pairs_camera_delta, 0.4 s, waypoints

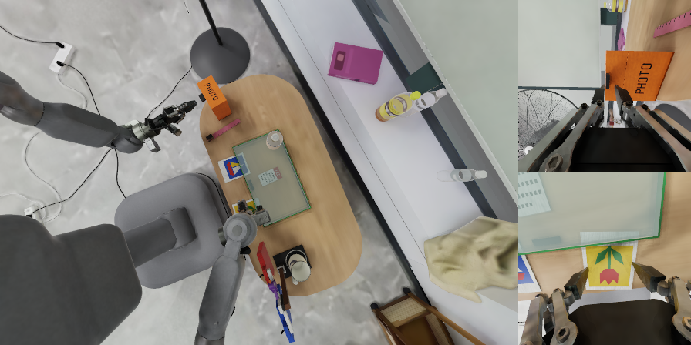R -49 182 810, 1 6 100, 37 93 -6, 83. L -263 -279 729, 85 -52 6, -2 8 100, 19. Camera 841, 0 -6 -100

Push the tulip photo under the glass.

R: position x=+1 y=+0 z=+11 rotation rx=+0.1 ry=+0.6 rz=-0.2 grip=+1 | L: position x=+0 y=+0 z=-1 rotation rx=+0.1 ry=+0.2 rz=+0.2 grip=+2
